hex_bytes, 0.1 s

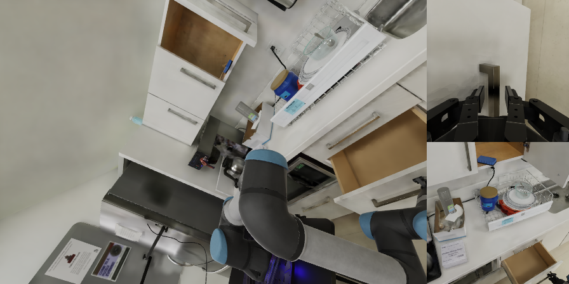R 34 819 482, 31 71 63, -32 70 -64, 30. Camera 551, -31 16 94, 45 89 0

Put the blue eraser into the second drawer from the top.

7F97EE726800800800A4F
